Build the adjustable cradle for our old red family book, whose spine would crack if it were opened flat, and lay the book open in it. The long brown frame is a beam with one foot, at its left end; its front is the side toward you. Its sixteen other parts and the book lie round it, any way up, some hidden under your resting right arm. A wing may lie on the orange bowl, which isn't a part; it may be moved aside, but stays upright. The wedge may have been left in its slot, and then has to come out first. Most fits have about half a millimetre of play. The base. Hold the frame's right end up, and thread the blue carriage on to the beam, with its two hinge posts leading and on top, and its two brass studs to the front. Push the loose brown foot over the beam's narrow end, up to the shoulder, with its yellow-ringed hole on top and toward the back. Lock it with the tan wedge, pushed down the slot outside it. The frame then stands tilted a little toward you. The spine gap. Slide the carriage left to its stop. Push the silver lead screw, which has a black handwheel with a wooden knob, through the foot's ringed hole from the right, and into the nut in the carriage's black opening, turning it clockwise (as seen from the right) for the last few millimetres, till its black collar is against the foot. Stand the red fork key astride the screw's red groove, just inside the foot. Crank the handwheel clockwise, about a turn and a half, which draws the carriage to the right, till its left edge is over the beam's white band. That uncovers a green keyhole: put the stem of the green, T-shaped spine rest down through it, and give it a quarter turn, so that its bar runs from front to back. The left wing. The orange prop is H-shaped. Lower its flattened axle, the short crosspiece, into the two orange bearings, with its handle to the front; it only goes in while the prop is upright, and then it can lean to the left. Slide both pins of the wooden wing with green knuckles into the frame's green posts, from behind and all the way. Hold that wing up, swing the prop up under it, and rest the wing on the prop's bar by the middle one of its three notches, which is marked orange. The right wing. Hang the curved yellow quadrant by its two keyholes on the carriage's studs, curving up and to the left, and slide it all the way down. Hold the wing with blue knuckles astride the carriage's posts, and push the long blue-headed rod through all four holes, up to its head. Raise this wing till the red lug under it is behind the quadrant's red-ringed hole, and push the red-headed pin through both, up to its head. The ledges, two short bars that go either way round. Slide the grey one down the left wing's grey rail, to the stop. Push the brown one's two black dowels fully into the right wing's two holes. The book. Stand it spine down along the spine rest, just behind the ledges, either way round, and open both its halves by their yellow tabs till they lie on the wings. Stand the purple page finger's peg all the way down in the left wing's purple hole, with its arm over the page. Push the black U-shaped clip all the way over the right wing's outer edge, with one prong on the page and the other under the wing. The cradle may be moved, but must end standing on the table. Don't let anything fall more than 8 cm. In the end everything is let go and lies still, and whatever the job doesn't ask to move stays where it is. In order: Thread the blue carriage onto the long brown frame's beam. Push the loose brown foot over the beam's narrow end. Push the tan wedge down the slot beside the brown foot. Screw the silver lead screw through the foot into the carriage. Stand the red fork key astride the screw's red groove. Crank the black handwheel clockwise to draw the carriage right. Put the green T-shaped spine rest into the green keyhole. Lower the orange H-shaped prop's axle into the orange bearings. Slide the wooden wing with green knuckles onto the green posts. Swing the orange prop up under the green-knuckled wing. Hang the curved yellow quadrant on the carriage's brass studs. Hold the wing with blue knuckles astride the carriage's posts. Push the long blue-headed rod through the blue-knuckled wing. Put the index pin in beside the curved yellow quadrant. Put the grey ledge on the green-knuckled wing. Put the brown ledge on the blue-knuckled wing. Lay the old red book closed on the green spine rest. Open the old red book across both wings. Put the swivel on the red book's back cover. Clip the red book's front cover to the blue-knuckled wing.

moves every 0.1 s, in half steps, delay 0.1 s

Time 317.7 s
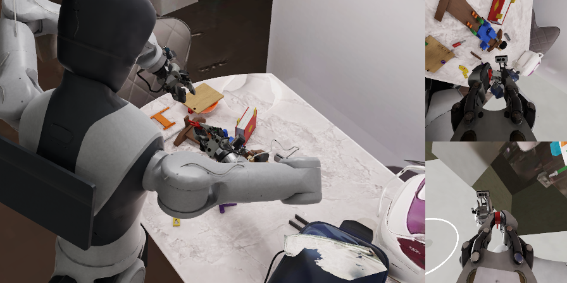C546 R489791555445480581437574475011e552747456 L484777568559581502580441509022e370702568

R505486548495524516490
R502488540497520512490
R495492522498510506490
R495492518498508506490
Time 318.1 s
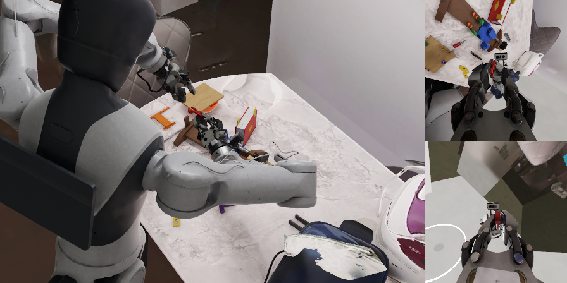C546 R490789564461479590427567484011e550751458 L483777568559581503580441509022e370701568

R501492522498510506490
R499490522498508506490e494520498
R499492518498508506490e494522494
R503494514498508506490
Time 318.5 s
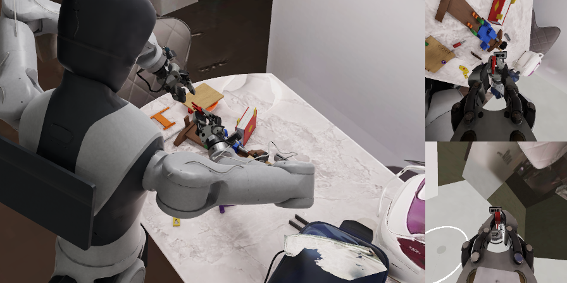C546 R491789568467480592424564487011e549753459 L483777568559581503580441509022e370701568

R501494512500506504490
R499492514500506504490
R501494514498506504490
R501494512e496516494
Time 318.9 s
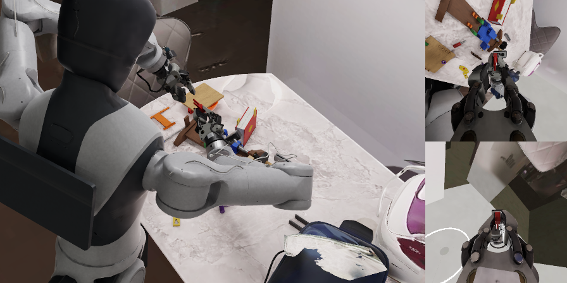C546 R492788571472481594422562490011e548755459 L483777568559581503580441509022e370701568

R498494506e496516492
R502498502
hold
R502496502
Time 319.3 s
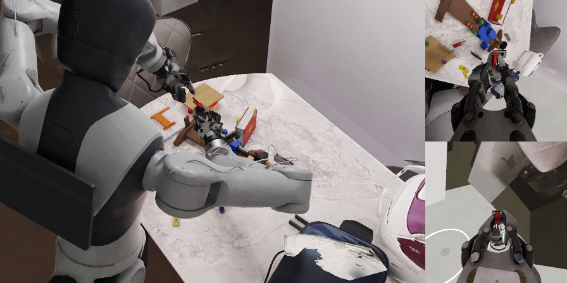C546 R491788572473481594421561490011e548757459 L483777568559581503580441509022e370701568

R502496502
R502496502
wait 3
L506510498504496498500
L510518495508494498500
L503522490506496500500
L504518496
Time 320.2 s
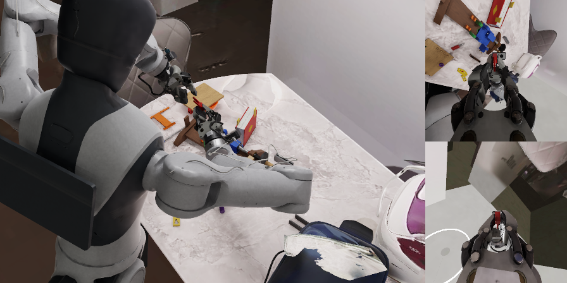C546 R492788572473480594421561490011e548757458 L485779568560579507579439509022e372702569

Re497512490 L506516500
Re497514488 L508516502
R502504498 L508514504
R500504498 L506514504
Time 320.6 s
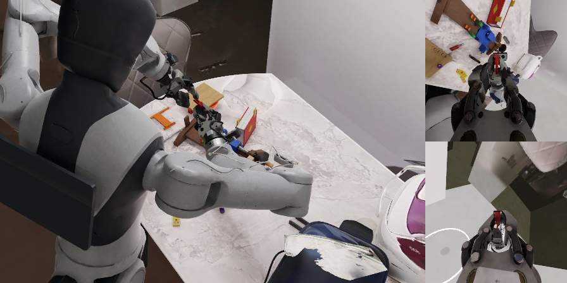C546 R492787572473480594422561491011e548758457 L486781567560579508579439509022e374703569

L506512506
L504510504
L502506504
Re498510494 L500504502
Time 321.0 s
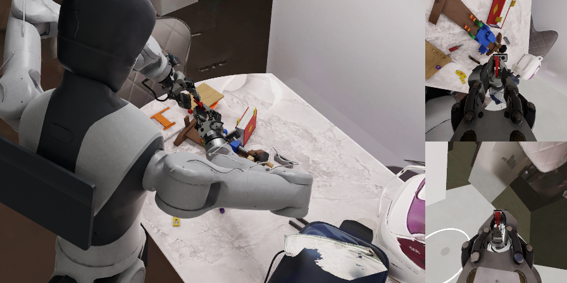C546 R492787572473480594421561491011e548759457 L487783567560579508579439509022e375703569

Re498510494 L498502504
hold
hold
L500502502500500500478
